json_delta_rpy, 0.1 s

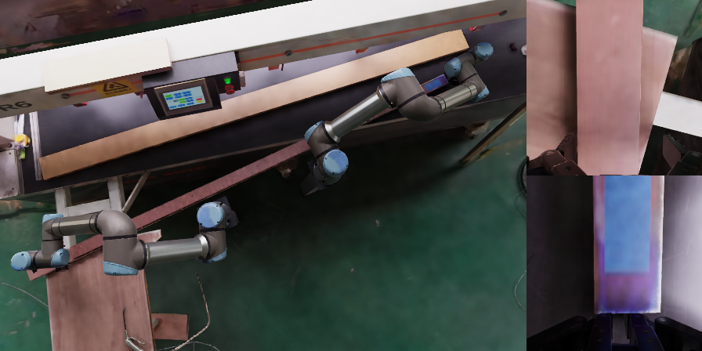R 201 -1104 -4, 0 0 -100, 100 4 0, 14. L 105 1055 14, 0 -1 -100, 100 5 0, 88. Camera -140 110 1701, 14 -6 -99, -38 -92 0

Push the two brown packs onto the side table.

{"right": {"position": {"x": -0.3, "y": 5.8, "z": -0.2}}, "left": {"position": {"x": 0.3, "y": -1.2, "z": -0.4}}}
